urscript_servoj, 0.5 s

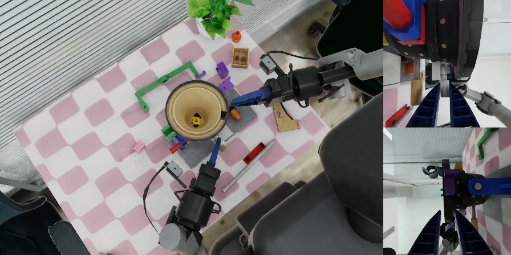R joints -37 -59 85 -79 -32 -57 14, 334 -80 164, 38 92 -2, 0 -2 -100, 24. L joints 17 21 -18 -95 127 47 127, 276 24 134, 55 -84 0, -1 0 100, 15. Camera 153 208 1120, 20 -15 -97, -59 -81 0
servoj([-0.6543, -1.0338, 1.4901, -1.3800, -0.5541, -1.0027, 0.2504]) # right
rq_move(195) # right
servoj([0.2937, 0.3719, -0.3143, -1.6577, 2.2162, 0.8288, 2.2118]) # left
rq_move(218) # left

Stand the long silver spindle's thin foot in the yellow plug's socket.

servoj([0.2939, 0.3841, -0.3098, -1.6576, 2.2221, 0.8408, 2.2088]) # left
rq_move(181) # left
